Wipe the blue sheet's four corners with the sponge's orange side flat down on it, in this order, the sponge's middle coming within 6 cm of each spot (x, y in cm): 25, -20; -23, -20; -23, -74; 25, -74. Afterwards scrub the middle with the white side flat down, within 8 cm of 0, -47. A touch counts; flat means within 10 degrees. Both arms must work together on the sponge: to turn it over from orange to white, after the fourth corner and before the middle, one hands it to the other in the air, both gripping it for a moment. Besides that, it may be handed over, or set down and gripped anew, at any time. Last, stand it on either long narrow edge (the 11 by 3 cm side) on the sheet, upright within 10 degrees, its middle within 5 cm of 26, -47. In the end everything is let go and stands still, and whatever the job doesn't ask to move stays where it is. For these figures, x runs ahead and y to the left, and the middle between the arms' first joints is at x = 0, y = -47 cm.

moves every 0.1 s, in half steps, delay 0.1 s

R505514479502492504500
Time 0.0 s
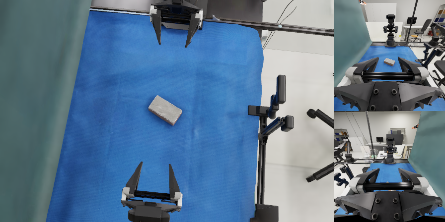C573 R504716365488501401401499512069 L492723281511512599599501489069

R507516475504490503500
R509530457509482507500
R513550424514466512500
R519566393516450518500
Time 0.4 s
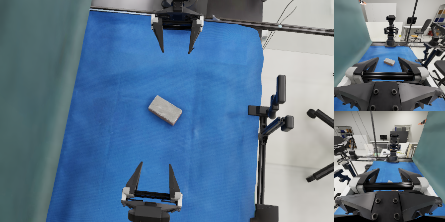C573 R507722359498506400400497502069 L492723281511512599599501489069

R506584388521438520500
R493592396525430519500
R459600429526428517500
R438602453528426515500
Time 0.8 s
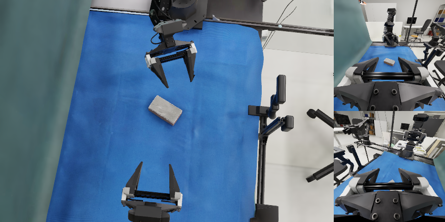C573 R509739341533523409408489464069 L492723281511512599599501489069

R408596493528430511500
R392592522528434511500
R405590530523446507500
R425588526519456506500
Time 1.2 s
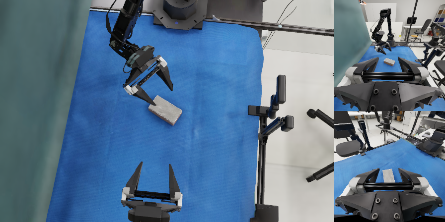C573 R494758339565540436432494427069 L492723281511512599599501489069

R470574504511474505500
R504556485502488504500
R510526483
R508502485
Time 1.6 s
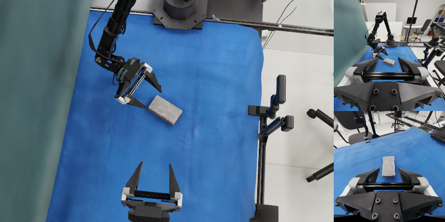C573 R489773341574546450444500417069 L492723281511512599599501489069

R499486490
R495484491494502503500
R495482491
R495484493
R495482493
R495482493
R495484493
R495484493
R495484493
R495484493
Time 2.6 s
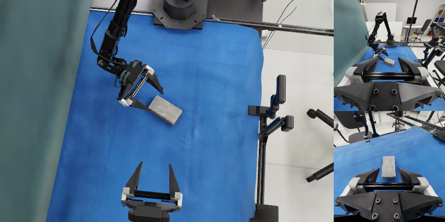C573 R490774340574546450444500417069 L492723281511512599599501489069

R495484493
R497486494
R495486495
R495486495
R496486497
R495486495
R497486494
R496486497
R495486495
R495486495
R496486497
R498486496
R497486494
R498486496
R511502493
R525518487498502502500
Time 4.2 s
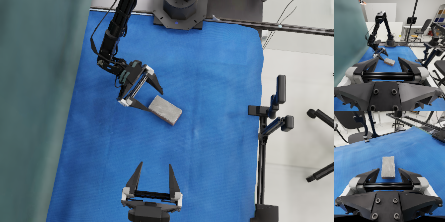C573 R490774340573545449444499417069 L492723281511512599599501489069

R533534488
R533544492
R523542493
R520540496
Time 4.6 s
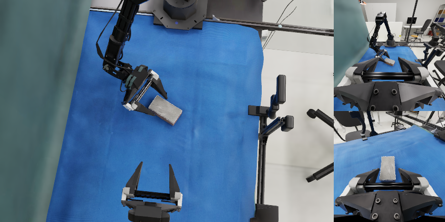C573 R494779337573546449443497418069 L492723281511512599599501489069

R514524498
R510512501
R506504503
R504502503
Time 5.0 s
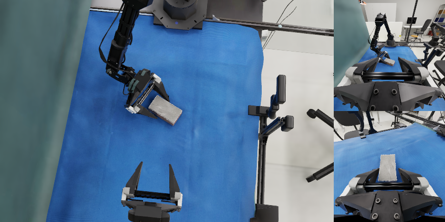C573 R496783336573546449443498418069 L492723281511512599599501489069

R504500503
R505500505
R505500505
R505500505
R504500503
R504500503
R504500503
R504500503
R504500503
R504500503502500498460
R502498502502500498460
R502498502502500500460
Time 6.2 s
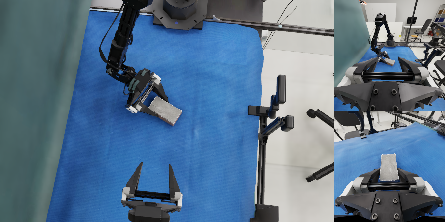C573 R496784337573546449443498418051 L492723281511512599599501489069

R502498502500500500460
R502498502500500500460
R502498500500500500460
R495468493
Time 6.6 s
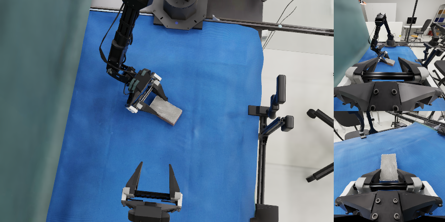C573 R496784337573546449443499418046 L492723281511512599599501489069

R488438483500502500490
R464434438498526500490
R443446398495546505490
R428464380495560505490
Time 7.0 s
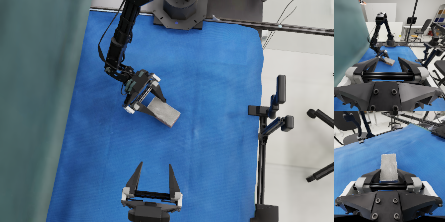C573 R493778332569546443436502423046 L492723281511512599599501489069

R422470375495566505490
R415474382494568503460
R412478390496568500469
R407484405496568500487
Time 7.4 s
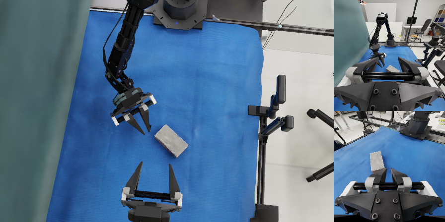C573 R479775310537546419409500458001 L492723281511512599599501489069

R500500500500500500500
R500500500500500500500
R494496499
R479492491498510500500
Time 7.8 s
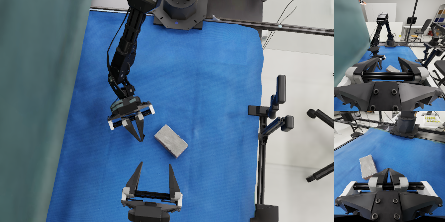C573 R477776307532546417406501465000 L492723281511512599599501489069

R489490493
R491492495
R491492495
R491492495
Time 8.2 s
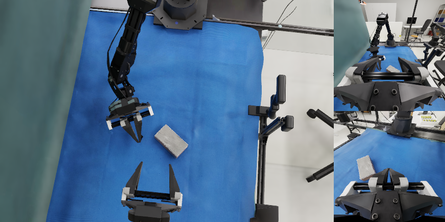C573 R476776307530546416405501467000 L492723281511512599599501489069

R516488500498488502540
R541484503496472502540
R572478515496452500540
R594472523494440501538
R588476525496444500525
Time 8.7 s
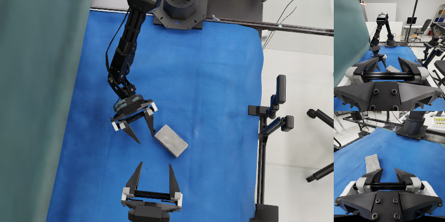C573 R486775310548545425416500446057 L492723281511512599599501489069

R569480522496454500511
R536484512496474502500
R512488502498490502500
R500490496
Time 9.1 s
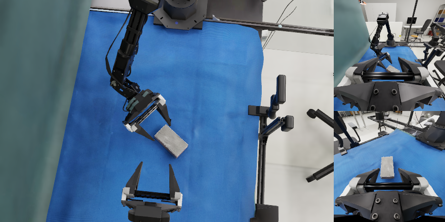C573 R495773314562545435428500431068 L492723281511512599599501489069

R497490494
R499490494
R497490492
R499490494
R497490494
R497490494
R499490494
R499492494
R499492494
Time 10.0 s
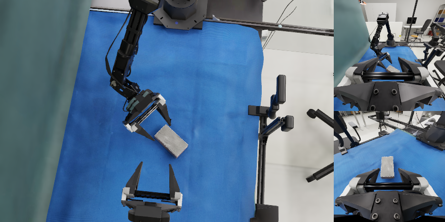C573 R495773313562545436428500431068 L492723281511512599599501489069

R500492496
R500492496
R500492496
R500492496
R500492496
R500492496
R500494498
R498494498
R500494498
R498494498
R500496500
R500494500
R500494500
R500496500
R500494498
R500494500
R511512495
R523530489
R527544489
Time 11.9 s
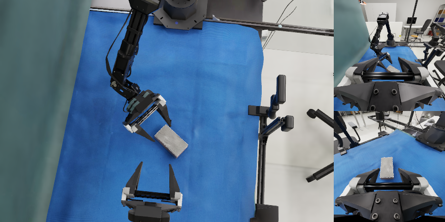C573 R496773312561545435428498431068 L492723281511512599599501489069

R525556491
R517552492
R513550492
R505532493
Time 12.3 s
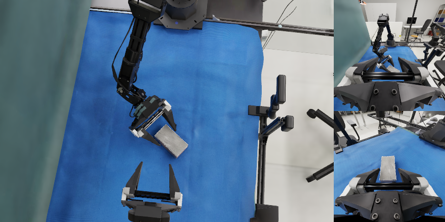C573 R500781310562545435428498431068 L492723281511512599599501489069

R502518498
R498508500
R500510502
R500508500
R500508502
R498508502
R498510502
R500510502
R500510502
R500508502
R498508502
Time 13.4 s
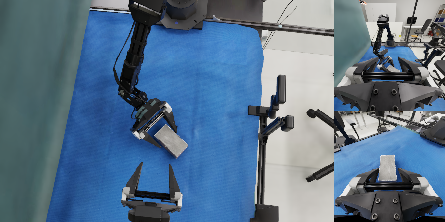C573 R500783309562545435428499431068 L492723281511512599599501489069

R500506502
hold
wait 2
R500510504
R500514504502498498500
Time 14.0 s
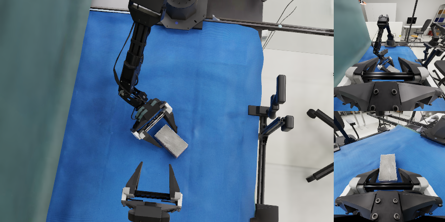C573 R500783310562545435428499431068 L492723281511512599599501489069

R500512504
R498504502
hold
R496498500
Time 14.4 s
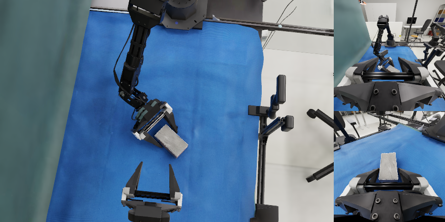C573 R501785310563545436429499430068 L492723281511512599599501489069

R496498500
R496498500
R496498500
hold
R498498500500500500460
R498500502500500500460
R498498500500500500460
R496498500500502500460
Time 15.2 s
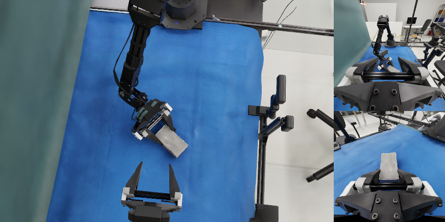C573 R501785310563545436429499430046 L492723281511512599599501489069

R498498500500500500460
R496498500500502500460
R488470498
R479440495
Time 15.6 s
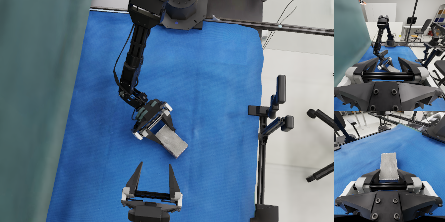C573 R501785310563545436429500430046 L492723281511512599599501489069

R449436466498526502490
R420444438494548503490
R398462426494564503490
R392470427496568502490
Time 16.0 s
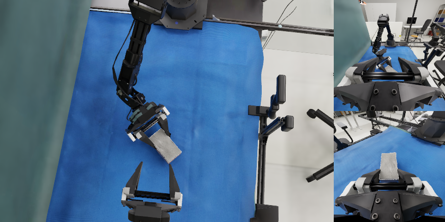C573 R494779304552546427418501442046 L492723281511512599599501489069

R387472436496570502490
R386476446496570502490
R388480460496568500490
R391488469498568500490
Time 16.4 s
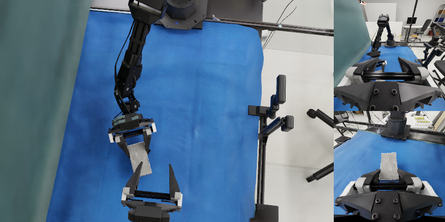C573 R474777294516545412402499481046 L492723281511512599599501489069

R393492481498568498490
R394500493500568498490
R395506499498566496490
R403510498497560494490
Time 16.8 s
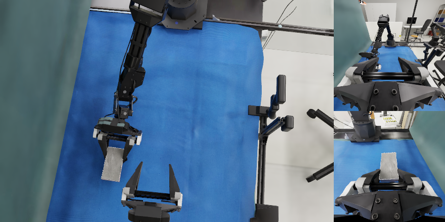C573 R452777291475544414404496526046 L492723281511512599599501489069

R435508498497542492490
R448524474495524493490
R449542448496512497490
R449534434498506500490
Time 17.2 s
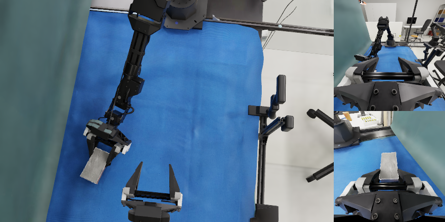C573 R442782289461545420410499544046 L492723281511512599599501489069

R449516434
R455500433
R458496437
R483492448500498500490
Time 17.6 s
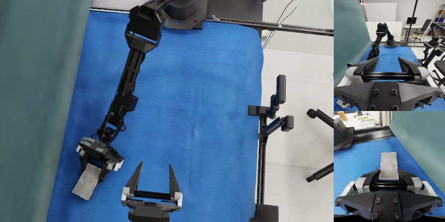C573 R435786276460544420410499545046 L492723281511512599599501489069

R510490454498496498490
R556466461498490498490
R591442466498486500490
R635430467498478502490
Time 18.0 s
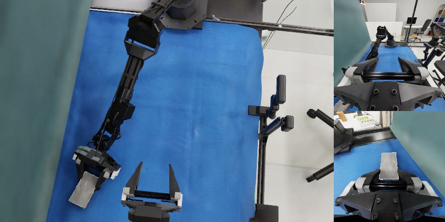C573 R435786271461545420410500544046 L492723281511512599599501489069

R665420467494474503490
R675432478494472503490
R664444493495472505490
R655454499495472507490
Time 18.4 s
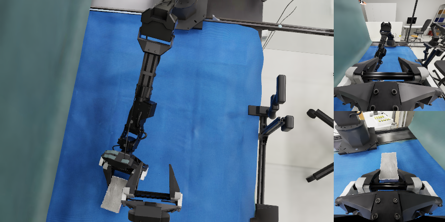C573 R466781267475546415404501529046 L492723281511512599599501489069

R653458497495474507490
R654458487493474505490
R660456478492474503490
R659458468492474501490
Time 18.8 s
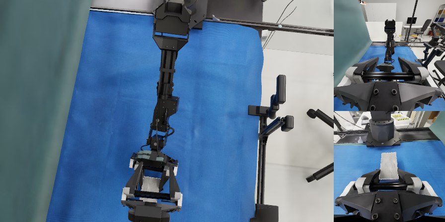C573 R492781266488546412401500514046 L492723281511512599599501489069

R656454458492472501490
R649460453492474503490
R647478453496474502490
R633506465498478500490
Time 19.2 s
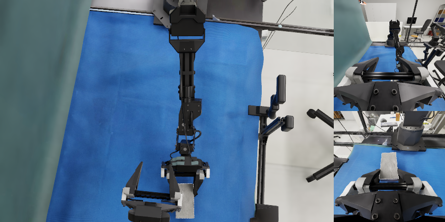C573 R516778261500545410400500500046 L492723281511512599599501489069

R618524475498482500490
R600530481498484500490
R591528483498486500490
R567508504496488500490
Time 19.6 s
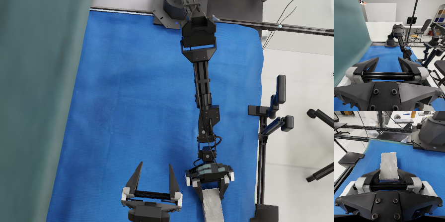C573 R538786257510545411401500488046 L492723281511512599599501489069

R550496526496490500490
R533496552498492502490
R525496569500492502490
R517490585502494502490
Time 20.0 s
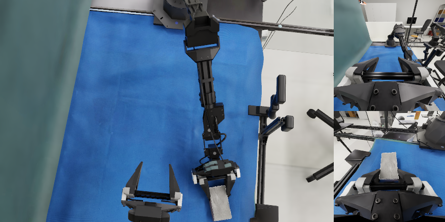C573 R541786261512543411401500486046 L492723281511512599599501489069

R510484594
R508462608502494502490
R507442618500494500490
R513446633500492500490
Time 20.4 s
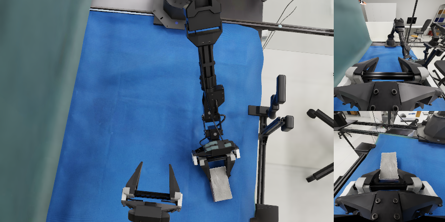C573 R542785278514545412401500484046 L492723281511512599599501489069

R522456642498488500490
R529472652498486500490
R532482655498484500490
R530488658498482500490
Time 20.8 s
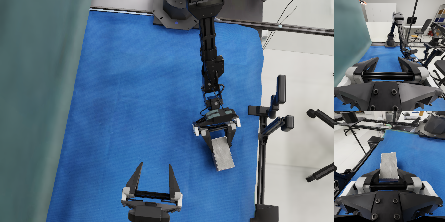C573 R545781306520547414403500478046 L492723281511512599599501489069

R528490658498480500490
R528494660500476500490
R526496660500474500490
R526502658500470500490
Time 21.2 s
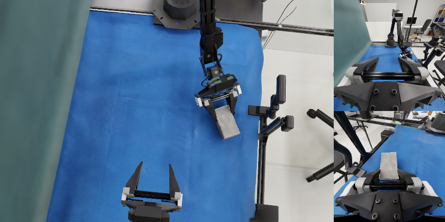C573 R549780329528547416405499467046 L492723281511512599599501489069

R528506658502468500490
R528516646500462498490
R531524635500456498490
R528530624498452496490
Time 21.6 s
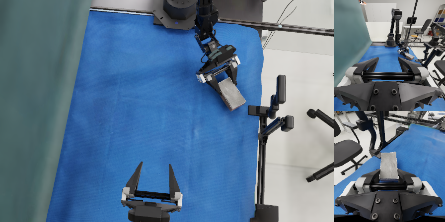C573 R554781354545545423414499449046 L492723281511512599599501489069

R525536620500452498490
R515528601502458498490
R511520587506462499490
R506514578508466499490
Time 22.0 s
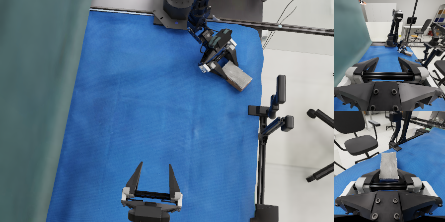C573 R559785370565542436431497428046 L492723281511512599599501489069

R505512574508468501490
R505510572508470501490
R507510572508470501490
R503510554508480501490
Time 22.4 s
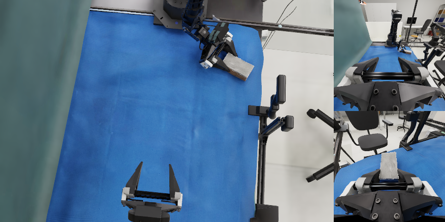C573 R561785379575542449446496416046 L492723281511512599599501489069

R499510538508490501490
R498510529508496501490
R495510527508498501490
R495508525508498499490
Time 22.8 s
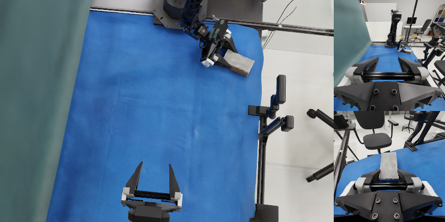C573 R562785381578542454451495413046 L492723281511512599599501489069

R495508525508498499490
R495506523508500499490
R497506523508500501490
R497508523508500501490
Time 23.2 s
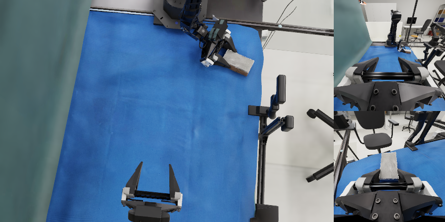C573 R561786382578542454451496413046 L492723281511512599599501489069

R497506523508498501490
R497506523508498499490
R499506522508498499490
R499504520508500499490
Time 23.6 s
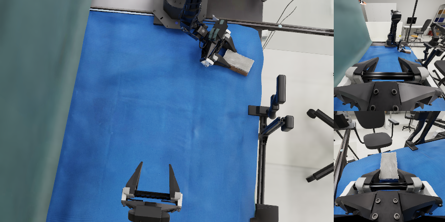C573 R561786382578543454451496413046 L492723281511512599599501489069

R499504520506500499490
R497506521508500499490
R499506522508498499490
R499506522508498501490
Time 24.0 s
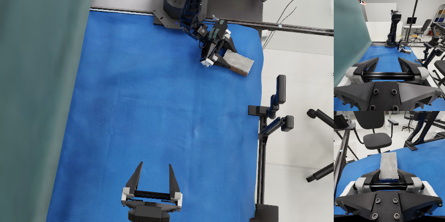C573 R561786382578542454451496413046 L492723281511512599599501489069

R497506523508498501490
R480506504508512499490
R466504484506526499490
R450504468508538499490
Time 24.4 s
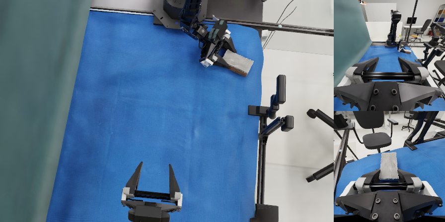C573 R560786380576543452448496415046 L492723281511512599599501489069

R443504465508542499490
R424488457510554499490
R409472447512566500490
R385474448512576500490
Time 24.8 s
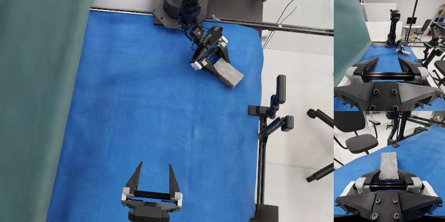C573 R550784370560543433426498433046 L492723281511512599599501489069

R369482454512578500490
R353496466510580501490
R341504474506580501490
R338508490506578499490
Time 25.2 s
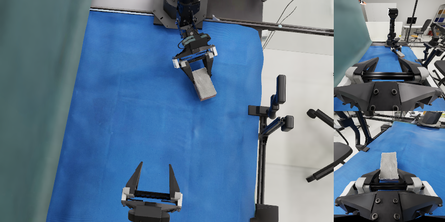C573 R527780360523546414404499473046 L492723281511512599599501489069

R335508501504574500490
R337508518504570500490
R339506532502566502490
R347506551502562500490
